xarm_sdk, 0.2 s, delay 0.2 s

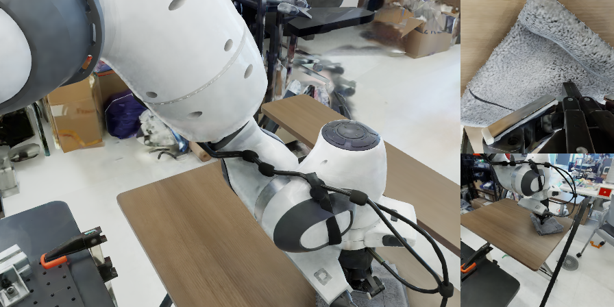R 699 -118 28, 20 1 -98, 0 100 1, 0. Camera 288 -429 625, 41 72 -55, 87 -49 0
arm.set_servo_cartesian([699.1, -117.8, 28.2, 179.2, 11.7, 179.6])
arm.set_gripper_position(2)

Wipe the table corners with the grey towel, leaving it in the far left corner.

arm.set_servo_cartesian([595.6, -120.8, 25.1, 179.9, 9.6, 180.2])
arm.set_gripper_position(0)
